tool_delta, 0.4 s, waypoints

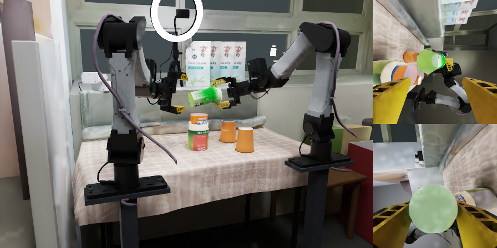R 116 153 1202, -97 22 13, 21 97 -9, 66. L -12 139 1128, 73 15 66, 13 -99 8, 93. Camera 353, 0 22 98, 100 0 0

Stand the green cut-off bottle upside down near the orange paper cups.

R522492439484498476497 L493501513520505522501
